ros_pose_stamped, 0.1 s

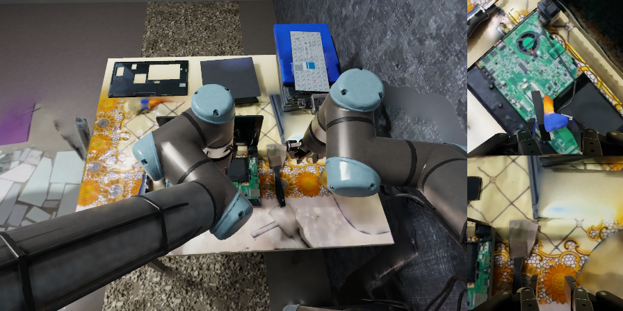R 417 -227 110, 14 -1 -99, -2 -100 1, 37. L 397 6 56, 0 1 -100, 74 -67 -1, 50. Camera 78 -6 753, 48 -5 -87, -6 -100 2
right_pose: {position: {x: 0.4171, y: -0.2273, z: 0.1098}, orientation: {x: 0.998, y: -0.009, z: 0.069, w: 0.003}}
right_gripper: {position: 0.0369}
left_pose: {position: {x: 0.3974, y: 0.0063, z: 0.0555}, orientation: {x: -0.915, y: -0.404, z: 0.000, w: 0.005}}
left_gripper: {position: 0.0501}

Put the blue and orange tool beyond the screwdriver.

right_pose: {position: {x: 0.4170, y: -0.2272, z: 0.1097}, orientation: {x: 0.998, y: -0.009, z: 0.069, w: 0.003}}
right_gripper: {position: 0.0373}
left_pose: {position: {x: 0.4003, y: 0.0062, z: 0.0487}, orientation: {x: -0.914, y: -0.405, z: 0.000, w: 0.004}}
left_gripper: {position: 0.0500}
